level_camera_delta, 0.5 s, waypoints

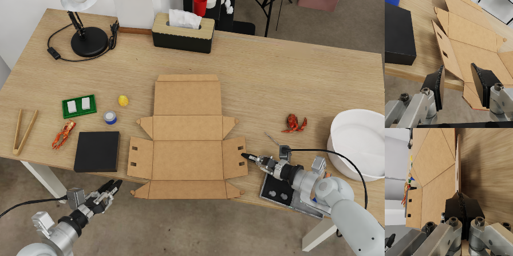R 166 1013 457, -75 39 53, 47 88 0, 3. L -226 960 345, 48 38 79, 79 -58 -20, 30. Camera 1049, 0 88 48, 100 0 0

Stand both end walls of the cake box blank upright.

R499500500500500500497 L496519527475510476499
